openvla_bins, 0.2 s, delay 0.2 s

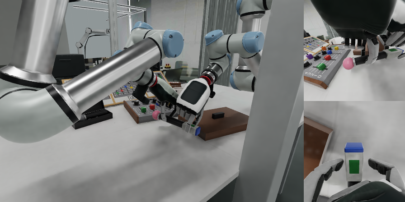R 169 115 707, -13 91 41, -66 23 -72, 48, tips 29 100 208, 31 161 208, 11 102 144, -14 105 142, -31 108 141. L 77 86 782, 0 95 31, 66 -23 72, 29, tips -30 97 212, -32 141 212, -14 98 148, 10 103 143, 26 109 141. Camera 398, 0 -95 -31

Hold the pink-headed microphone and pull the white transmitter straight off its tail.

128 128 128 128 128 128 0 128 128 128 128 129 128 128 128 128 128 128 128 128 128 128 128 128 128 128 128 128 0 128 128 128 128 128 128 128 128 128 128 128 128 128 128 128
